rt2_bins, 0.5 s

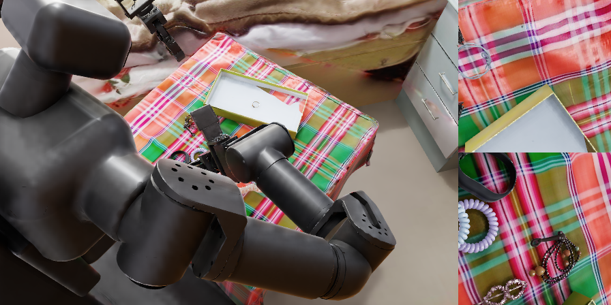R 300 -1 46, 20 54 -82, 94 -35 0, 65. L 493 262 109, 18 -40 -90, -35 -88 32, 16. Camera -86 -389 990, 40 32 -86, 62 -79 0

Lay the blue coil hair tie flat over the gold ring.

0 127 128 109 128 129 147 52 128 128 128 128 128 128 205
